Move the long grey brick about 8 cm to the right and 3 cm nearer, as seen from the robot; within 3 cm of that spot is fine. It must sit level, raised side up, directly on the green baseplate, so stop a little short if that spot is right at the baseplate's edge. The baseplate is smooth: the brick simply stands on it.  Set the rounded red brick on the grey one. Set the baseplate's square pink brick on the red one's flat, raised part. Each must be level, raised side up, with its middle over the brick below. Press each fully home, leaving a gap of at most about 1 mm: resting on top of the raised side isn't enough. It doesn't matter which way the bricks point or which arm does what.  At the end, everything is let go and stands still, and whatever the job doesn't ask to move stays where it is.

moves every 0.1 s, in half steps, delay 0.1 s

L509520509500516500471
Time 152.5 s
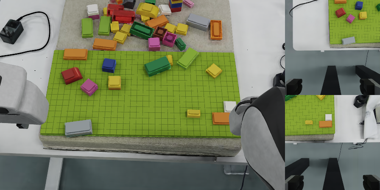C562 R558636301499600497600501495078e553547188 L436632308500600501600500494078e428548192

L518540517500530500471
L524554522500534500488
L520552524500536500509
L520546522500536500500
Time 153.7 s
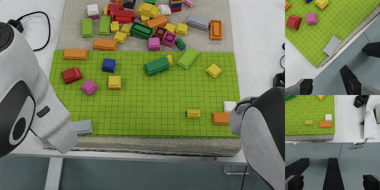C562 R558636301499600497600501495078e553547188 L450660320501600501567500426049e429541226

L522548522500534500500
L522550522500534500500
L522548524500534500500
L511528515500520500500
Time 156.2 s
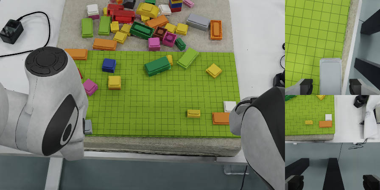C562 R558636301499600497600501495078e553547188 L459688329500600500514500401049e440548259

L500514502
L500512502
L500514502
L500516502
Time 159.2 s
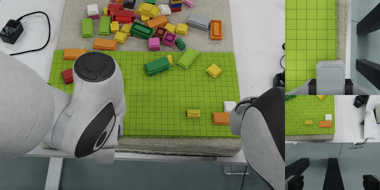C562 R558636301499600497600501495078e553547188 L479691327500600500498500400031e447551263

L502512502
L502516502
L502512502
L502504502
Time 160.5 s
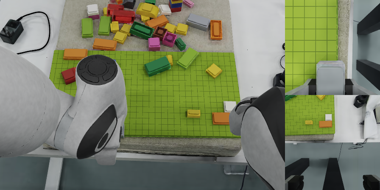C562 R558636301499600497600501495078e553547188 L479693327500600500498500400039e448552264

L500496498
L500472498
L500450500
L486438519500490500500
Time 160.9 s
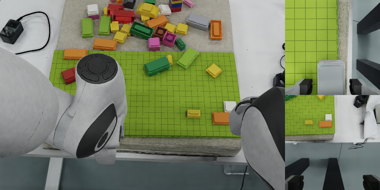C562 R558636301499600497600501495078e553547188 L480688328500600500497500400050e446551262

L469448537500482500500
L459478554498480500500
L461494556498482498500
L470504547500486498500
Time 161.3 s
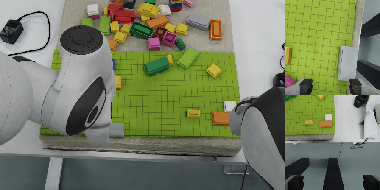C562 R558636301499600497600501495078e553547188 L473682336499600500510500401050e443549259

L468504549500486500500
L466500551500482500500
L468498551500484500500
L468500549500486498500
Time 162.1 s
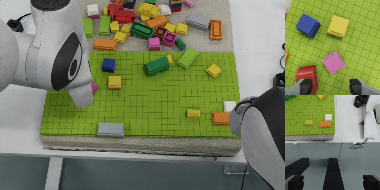C562 R558636301499600497600501495078e553547188 L458682358499600500533500406050e441555271

L484500528500490498500
L484498526500492498500
L491500515
L497500510500498500500
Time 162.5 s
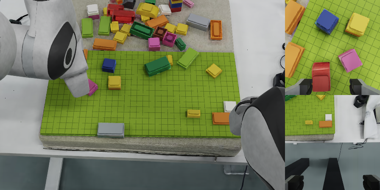C562 R558636301499600497600501495078e553547188 L454683363499600500539500408050e441557274

L495498510500496498500
L491498511
L491500511500496498500
L493500513
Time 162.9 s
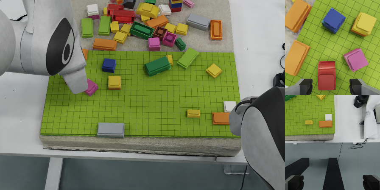C562 R558636301499600497600501495078e553547188 L452683366500600500542500409050e441558275

L495500512500496500500
L499498506
hold
hold
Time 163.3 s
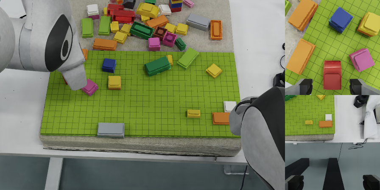C562 R558636301499600497600501495078e553547188 L452683367499600500543500410050e441559276

hold
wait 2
L498512498
L498524500
L498532502
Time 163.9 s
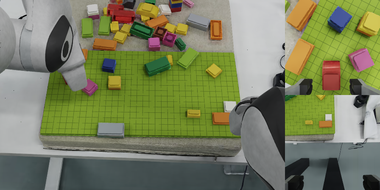C562 R558636301499600497600501495078e553547188 L452684367499600500544500410050e441559276

L500530504
L502520504
L502516504
L500512502
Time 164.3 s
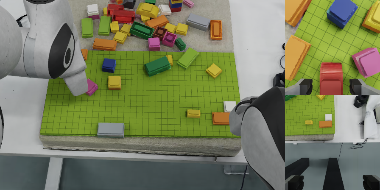C562 R558636301499600497600501495078e553547188 L451689367499600500544500410050e441562279

L500514502
L500514502
L502516502
L502514504
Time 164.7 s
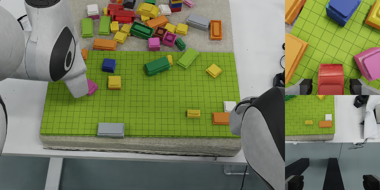C562 R558636301499600497600501495078e553547188 L451692367499600500544500410050e442563280

L500506504
hold
hold
hold
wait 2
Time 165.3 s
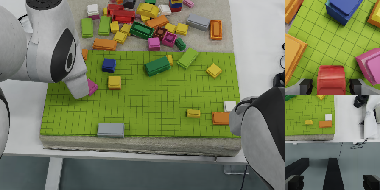C562 R558636301499600497600501495078e553547188 L451693367499600500544500410050e442563281

hold
hold
L502502500500502500460
L500502500500500500460
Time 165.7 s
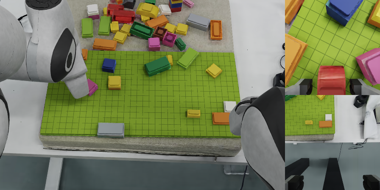C562 R558636301499600497600501495078e553547188 L451693367500600500543500410042e442563281

L500500502500500500467
L500500500500500500469
L500500500500500500469
L500500500500500500469
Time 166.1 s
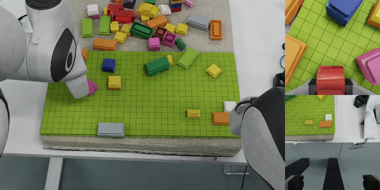C562 R558636301499600497600501495078e553547188 L451693367500600500543500410031e441563281

L500478500
L500454500
L516442476498508500490
L530450451498518500490
L542482436500520500490
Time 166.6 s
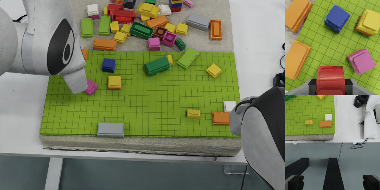C562 R558636301499600497600501495078e553547188 L454684365500600500539500408031e441559276

L539500440500518502490
L532506451500514502490
L534500451502514500490
L537498444502516500490
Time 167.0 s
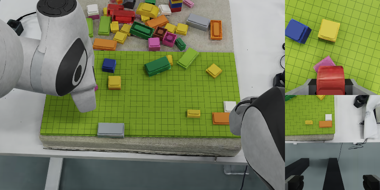C562 R558636301499600497600501495078e553547188 L462684353500600499526499404031e442554270

L533500445500516502490
L536502449500516502490
L536500449500516500490
L533502447500514500490
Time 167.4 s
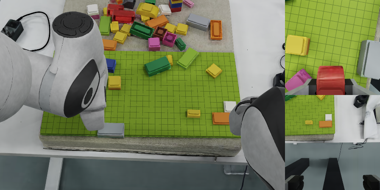C562 R558636301499600497600501495078e553547188 L472684341500600499512499401031e443551264

L528500455502512500490
L523500466502510502490
L519500470500508502490
L516500474500506500490
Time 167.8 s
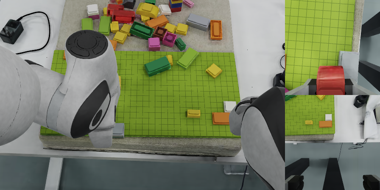C562 R558636301499600497600501495078e553547188 L477685333500600500504500400031e444550261

L509498485500504500490
L505498486500504500490
L507498487500504500490
L509498485500504500490
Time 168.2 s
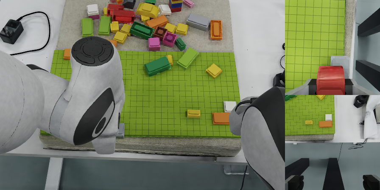C562 R558636301499600497600501495078e553547188 L479685331500600500501500400031e444549260

L509498485500504500490
L507500487
L507500487500504500490
L505498491
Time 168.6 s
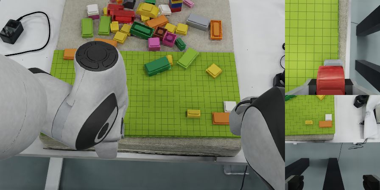C562 R558636301499600497600501495078e553547188 L481685328500600499498499400031e445549259

L502498496
hold
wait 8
L500504498502498502490
L500510498
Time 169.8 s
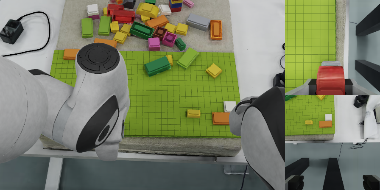C562 R558636301499600497600501495078e553547188 L481685327500600500498500400031e445549259

L500512498
L500512502
L500510504
L500508504
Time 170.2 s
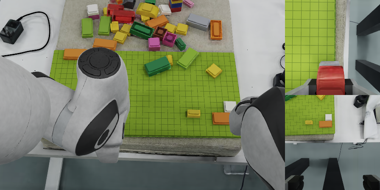C562 R558636301499600497600501495078e553547188 L481686327500600500499500400031e445549259

L500508504
L502508504
L502510504
L502512504
L502514504
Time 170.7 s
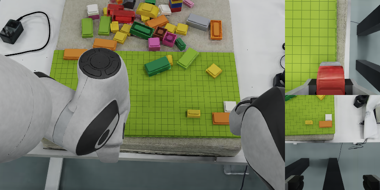C562 R558636301499600497600501495078e553547188 L481687327500600501499501400031e446550260

L500514502
L500510500
L500502500
hold
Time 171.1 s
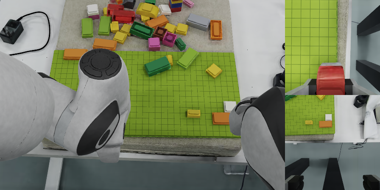C562 R558636301499600497600501495078e553547188 L481688327500600500499500400031e446550261

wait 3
L500502500500500500519
L500502500500500500519
L500500500500500500519
L500496500
L500470502
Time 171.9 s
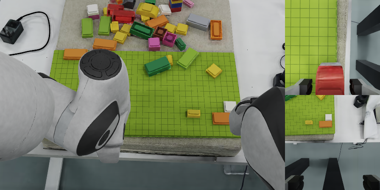C562 R558636301499600497600501495078e553547188 L481688327500600500499500400051e445550259

L500442502
L486446521498516500500
L472470543498532498500
L462502564498536498500
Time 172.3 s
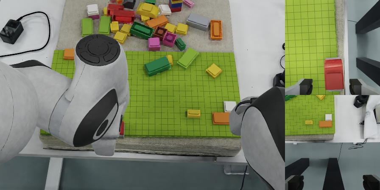C562 R558636301499600497600501495078e553547188 L480679330499600501490501401050e443547255

L466510565498536498500
L487506535500520500500
L483504538500520500500
L478504544500532500500
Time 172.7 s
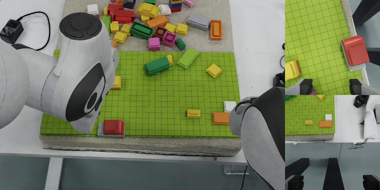C562 R558636301499600497600501495078e553547188 L473680341500600500469500405050e442550262

L476506542500522498500
L479508536498516500500
L490504527500520500500
L485502535500520500500
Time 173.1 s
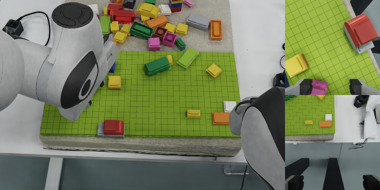C562 R558636301499600497600501495078e553547188 L469681349499600500451500413050e440552267

L483506530500516498500
L490504521500512498500
L494502519500510498500
L493502515498508500500
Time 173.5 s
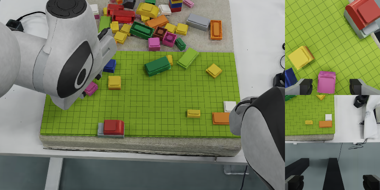C562 R558636301499600497600501495078e553547188 L466682354500600500443500418050e439554270

L493502515498508500500
L495500514500508500500e479506514
L493500515500508498500e475506514
L491502513
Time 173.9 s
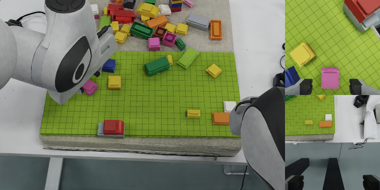C562 R558636301499600497600501495078e553547188 L464682356500600500439500421050e438555272

L499502508
L506500501
hold
hold
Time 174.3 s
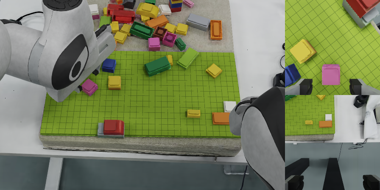C562 R558636301499600497600501495078e553547188 L464683357500600500437500422050e436556273

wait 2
L502512500
L502524500
L502532502
L500528504
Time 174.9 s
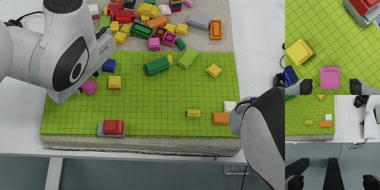C562 R558636301499600497600501495078e553547188 L464686357501600499438500422050e436557274

L500520502
L500516502e483510514
L500512502e479508512
L498512504
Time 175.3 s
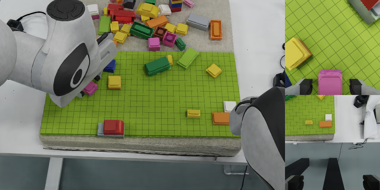C562 R558636301499600497600501495078e553547188 L464690357500600499438500422050e435559277

L500514502
L506516499
L500514502
L498506504
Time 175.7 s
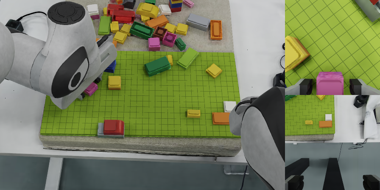C562 R558636301499600497600501495078e553547188 L464693357501600499438500422050e433561279

Le490502503
Le492502503
hold
hold
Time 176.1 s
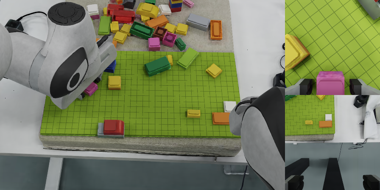C562 R558636301499600497600501495078e553547188 L464693357501600499438500422050e433561280

hold
hold
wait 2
L500500500502500502460
L500500500500500500460
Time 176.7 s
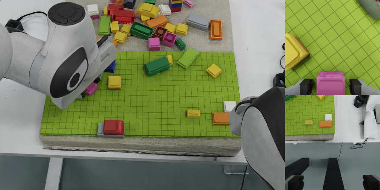C562 R558636301499600497600501495078e553547188 L464693357500600500438500422033e433561280

L500500498500500500467
L498500498500500500469
L500500498500500500469
L500500498500500500469
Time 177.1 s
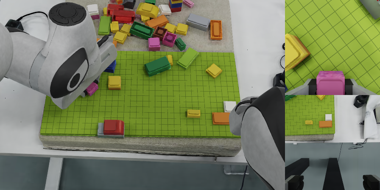C562 R558636301499600497600501495078e553547188 L464693357500600500438500422031e433561279

L500474498
L500446498
L505424484500484500490
L509424471498468500490
L523460448498466500490
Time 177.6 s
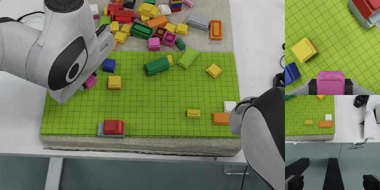C562 R558636301499600497600501495078e553547188 L465680355500600500448500415031e434555272

L533486439500466500490
L524502452502478498490
L520502456502478498490
L522500450500470500490
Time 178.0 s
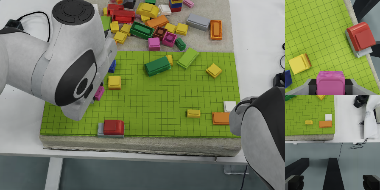C562 R558636301499600497600501495078e553547188 L470678346500600500467500406031e436551264

L524502452500478500490
L522500458500482500490
L511500467500480500490
L517500462500482500490
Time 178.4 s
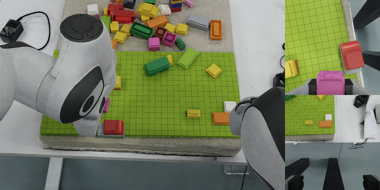C562 R558636301499600497600501495078e553547188 L475679337500600499482499402031e438549260

L519498466502486500490
L506498481500492500490
L503500488500492500490
L505500488500492500490
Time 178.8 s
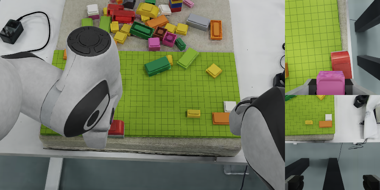C562 R558636301499600497600501495078e553547188 L477679332500600500490500400031e439548258

L507500483500492500490
L507498483500492500490
L505498484500494500490
L507498483502494498490
